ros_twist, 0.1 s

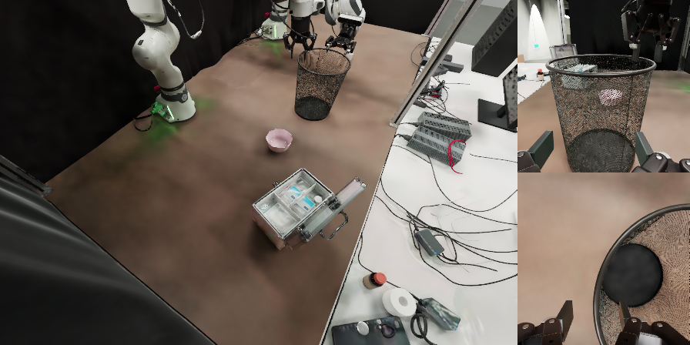R 458 -157 274, 5 13 -99, 96 25 8, 54. L 564 74 221, 2 -98 -18, -100 -2 0, 88. Camera 824 -1099 768, -30 49 -82, 85 53 1

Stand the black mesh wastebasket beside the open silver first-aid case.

right_twist: {linear: {x: -0.010, y: 0.049, z: -0.087}, angular: {x: -0.29, y: -0.04, z: 0.02}}
right_gripper: {position: 0.055}
left_twist: {linear: {x: 0.000, y: 0.000, z: 0.000}, angular: {x: 0.00, y: 0.00, z: 0.00}}
left_gripper: {position: 0.088}
